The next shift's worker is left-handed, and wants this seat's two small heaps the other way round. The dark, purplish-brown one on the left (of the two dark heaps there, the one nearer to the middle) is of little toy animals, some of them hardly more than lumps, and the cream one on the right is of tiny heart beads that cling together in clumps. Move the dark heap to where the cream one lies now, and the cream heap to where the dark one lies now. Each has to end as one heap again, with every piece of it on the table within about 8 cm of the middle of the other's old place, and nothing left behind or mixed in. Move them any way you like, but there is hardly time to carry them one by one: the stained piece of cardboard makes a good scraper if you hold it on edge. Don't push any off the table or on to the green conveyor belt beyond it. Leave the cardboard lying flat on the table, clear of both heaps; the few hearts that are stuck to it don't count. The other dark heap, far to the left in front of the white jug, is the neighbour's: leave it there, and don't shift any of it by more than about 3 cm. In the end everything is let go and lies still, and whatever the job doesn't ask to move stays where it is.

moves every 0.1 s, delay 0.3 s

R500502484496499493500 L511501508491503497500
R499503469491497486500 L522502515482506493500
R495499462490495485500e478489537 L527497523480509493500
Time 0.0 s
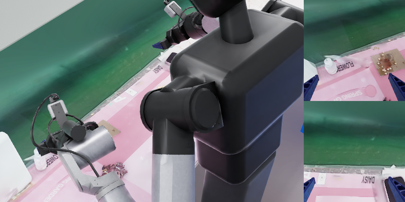C545 R506735568434558548559500581104e586731501 L433736457462557573587497549103e498709359

R496499464491496485500e513464588 L527498522480509494500
R498501464491495483500 L527499522480510494500
R503506463491495479500e506418605 L527499522480510493500
R506506468492496480500e487428571 L522500519482508493500e444470553
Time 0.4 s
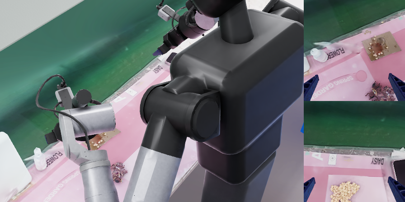C545 R506736556444574537557502582104e581726512 L441738461473577558590499543103e478706367

R505503476495497484500e478449537 L519500516484507495500e458470548
R500501483496497490500 L511501509488504497500
R499501488497498494500 L509500508492503497500
R499501494498499497500 L505500504496501498500e491488511
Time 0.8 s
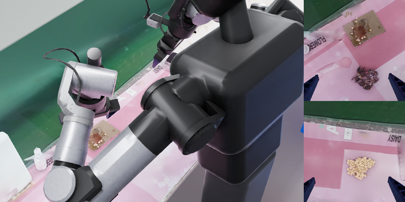C545 R506738540463590522552501585104e582702545 L453738469488593535595500532103e453698388

R500501498e498493504 L502500502e494489501
Re500494503
hold
hold
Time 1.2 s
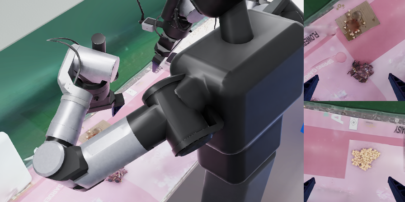C545 R505738537467593518550501586104e578697548 L455738472491595529596500530103e448693396

hold
L496518509499513500500
L492536517498525501500
L490545519496526500500e499503511
L491546519496526500500e498502516
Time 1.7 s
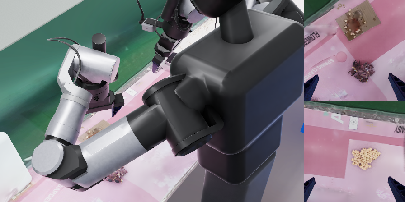C545 R505738537468593518550500587104e578696548 L455739472492595529597500525103e448693396

L489545519496527500500
L490545519496527500500
L489544519497526501500
L489544519497526501500
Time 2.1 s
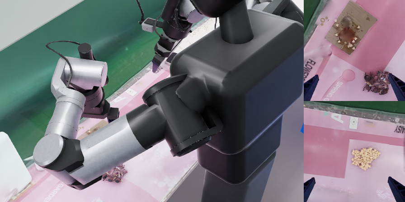C545 R506738537468593518550500587104e578696548 L452756481502596526599502485103e448695401

L490536515497521500500
L492528512497516500500
L494520509498511500500
L497516507499509500500
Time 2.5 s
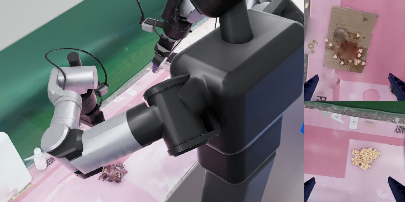C545 R506738537468593518550500587104e578696548 L448774489511597520585502447103e450699413

L497511504499506500500
L499508503499504500500
L499504502
hold
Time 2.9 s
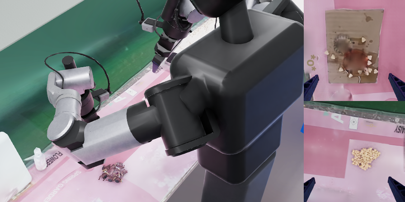C545 R506738537468593518550500587104e578696548 L446782493513598516575500434103e452700421

hold
hold
hold
L500502500
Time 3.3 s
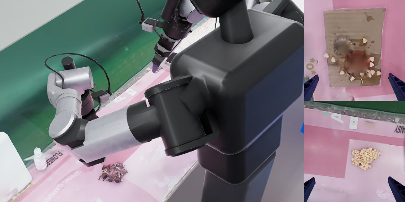C545 R506738537468593518550500587104e578696548 L446783493514598515573500432103e452701423

L500504500
L501505499
L501505499
L501506498
L500506498
L500507498e498496500
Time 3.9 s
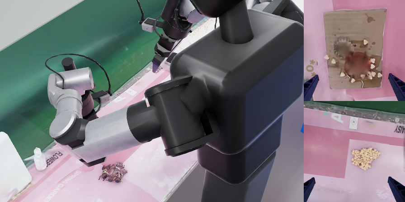C545 R506738537468593518550500587104e578696548 L446784494514598515573500432103e452701423

L501506498e497495501
L499504498
L499504499
L500504500
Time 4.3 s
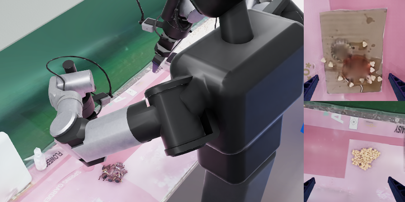C545 R506738537468593518550500587104e578696548 L447786493514598515573500432103e452701423

L500504500
L500504499
L500505499
L500500500
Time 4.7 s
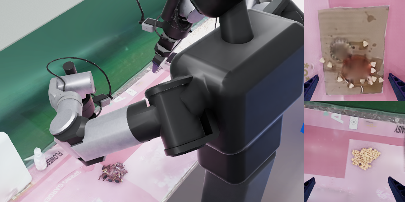C545 R506738537468593518550500587104e578696548 L446788493514598515573500432103e452701424

hold
hold
hold
L500501499500501500495
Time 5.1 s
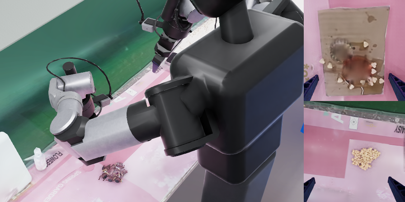C545 R506738537468593518550500587104e578696548 L446788493514598515573500432104e452701424

L500502499500501500495
L500502500500500500491
L500501500500500500491
L499501499500500500491
L499501499500500500491
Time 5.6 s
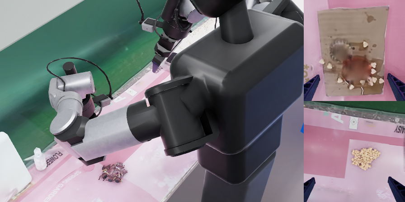C545 R506738537468593518550500587104e578696548 L446788493514598515572500431099e452701424

L499501499500500500491
L499501499500500501491
L499501499500500501495
L499501499500500500495
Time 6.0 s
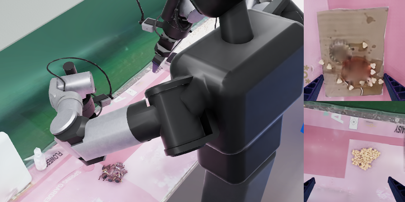C545 R506738537468593518550500587104e578696548 L447788494514598515572500431089e452701424

L499502499500500500495
L499502498500499500506
L499502498
L500501499
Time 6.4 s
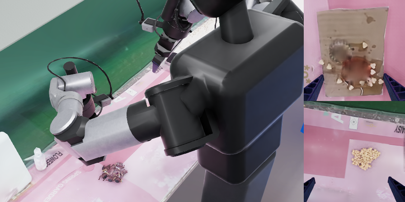C545 R506738537468593518550500587104e578696548 L447788494514598515572501431088e452701424

L500501499
L500502499
R495498496495502502460 L500497499
R491497491490503504460 L500493499
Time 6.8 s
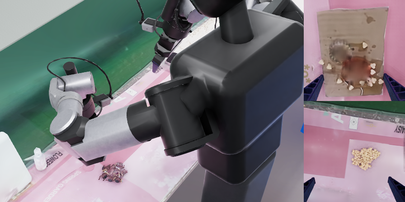C545 R506738537468593518550500587104e578696548 L446788494514598515573501431089e452701424

R489496490488503506460e509493505 L503480500500490493500
R489497490487503506467e512489507 L506468503500480487500
R490497493488503505479 L508467506501476486500
R489497492488503505492 L514471508502476486500
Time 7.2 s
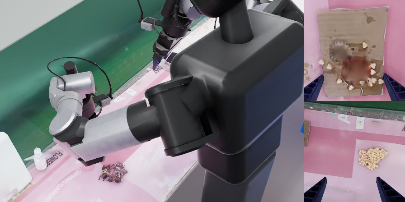C545 R502737534463593508552513584059e579696549 L448785493517597515577497436089e452700423

R490496491487503505500e508498502 L519476507501476485500
R489496490487503505500e509498502 L521478508501476484500
R490497493488504504500 L522480508501476485500
R490497492487504505500 L521480508501476485500
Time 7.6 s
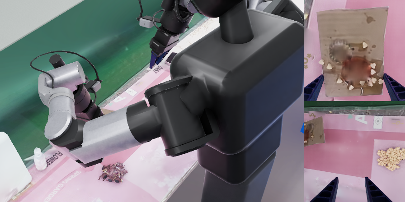C545 R498736530457590495553530580039e583695550 L452774495528593523591482463089e450699420

R489497491487503505500 L522479508502476485500
R489497491487503505500 L521479508502476485500
R489496491487503505500 L522479507501476485500
R489497491488504505500 L522479508501476485500
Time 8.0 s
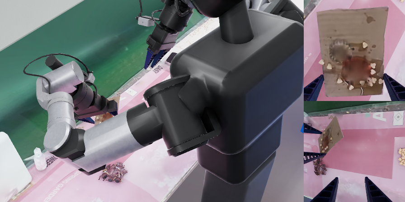C545 R494734526450584481553547570039e586696549 L461767498537586535592461497089e451701414

R489497491488504506500 L523479508502477485500
R490496490487503506500 L522479507502477486500
R487507491492502503500 L521479507501476486500
R483517491 L522479507502477486500e517515481
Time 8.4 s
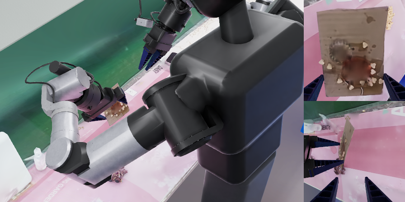C545 R489733522442576469552563558039e587701546 L469759502540577550576442529089e453704405

R480525486 L514487504502487492500e513512489
R477527485 L506494501501497497500
R480525486 L499498500
R484521489
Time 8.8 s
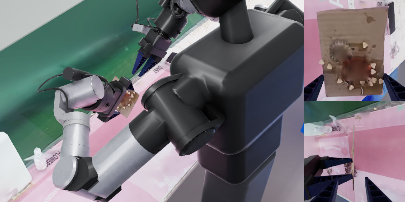C545 R483736518439570464550570551039e585705543 L477751504535569563551429549089e458708397

R489514492
R492510495
R496504498
R499502499
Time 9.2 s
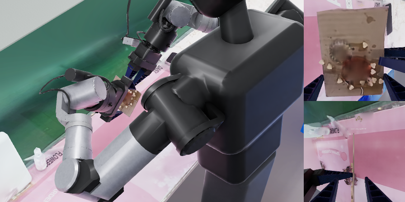C545 R476745513439570464550570551039e579709539 L478751504535568564549428550089e459709397

hold
hold
R498502499500500500461
R497503498500500500461
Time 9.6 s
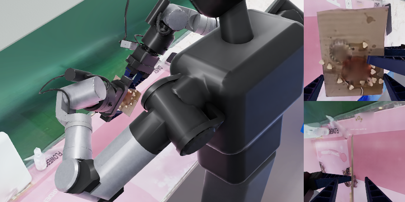C545 R474747513439570464550570551039e578710538 L478750504535568564549428550089e459709397

R498502499500500500476
hold
hold
hold
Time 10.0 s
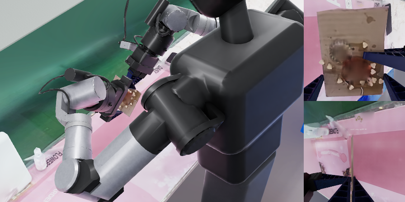C545 R474748512439570464550570551003e578710538 L478750504535568564549428550089e459709397

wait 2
L500500500500500500515
L500500500500500500515
L500500500500500500510
hold
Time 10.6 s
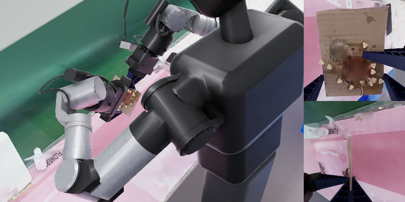C545 R474748512439570464550570551001e577710538 L478750504535568564549428550093e459709397

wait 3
L489488486500501500500
L478476471500503500500
R513504518506496496500 L470478461500504501500
R524507536511492493500 L471485457500505501500
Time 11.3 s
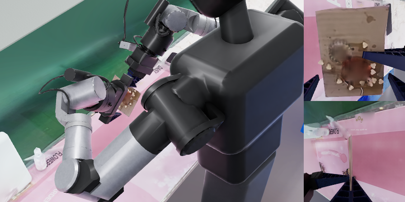C545 R474748512439570464550570551001e577710538 L477750503536568564549428550102e458708395

R528507545514492492500 L470493453499506500500
R528507544514493492500 L470497451499507500500
R528508543514492492500 L470499450499507500500
R529509542513492492500 L470499450498507500500
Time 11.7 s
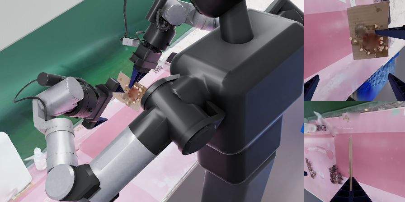C545 R480750521446578467550561562001e578706542 L467741488541568561553428545102e456700385

R529509542513492492500 L471498450498507499500
R529510541513492491500e503491506 L471497450499507499500
R529511541514492491500e503492505 L481499470499503499500
R528510541514492492500 L492500491
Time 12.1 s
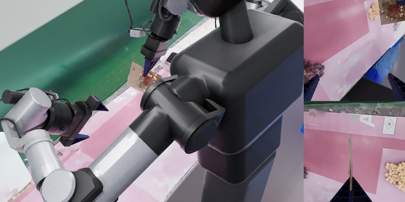C545 R494753541461590479547539580001e581698548 L454740465549569554559428537102e456693378

R529512540513492492500
R529514538513493492500
R525518531511494493500
R520521524509495494500
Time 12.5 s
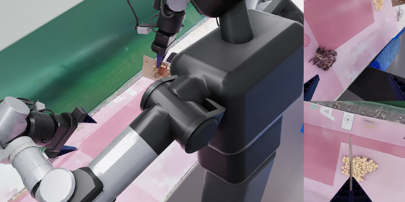C545 R505757555473596492540519589001e583695550 L450740458551569552560428536102e455691376

R513522513505497496500
R506520504
R502517500
R502514500501499499500 Le499494498
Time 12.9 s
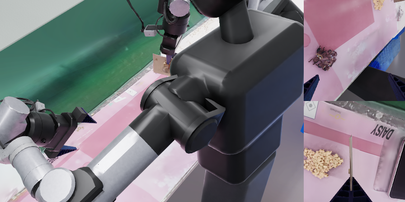C545 R514765567482598505533501594001e585694550 L450740458551569552560428536102e455690376

R502509500 Le499494497
R501507499
R501504500
R501502500
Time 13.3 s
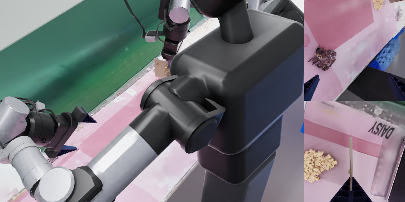C545 R514770568483598506532500595001e585695549 L450739458551568552559428536102e455690376

hold
hold
hold
hold
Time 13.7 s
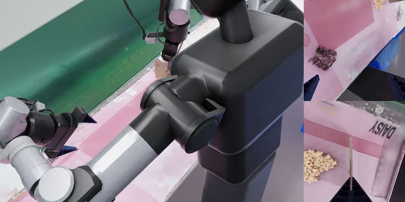C545 R515771567483598506532500595001e585696549 L450740457551569552560428536102e455689376

R500503500
R500504500
R500504499
R500504499
R500505499
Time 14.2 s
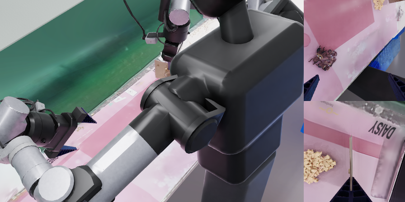C545 R515772568483598506532500595001e585696549 L450740457551569552560428536102e455689376

R500505499
R500504499
R500504499
R500505499
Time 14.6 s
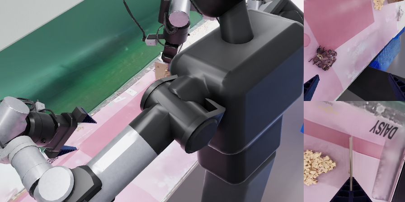C545 R515774567483598506532500595001e585696549 L450740457551569552560428536102e455689376

R500500500
hold
R500499500
hold
R498499491
R495498482
R492499475
R492500473
R490500466
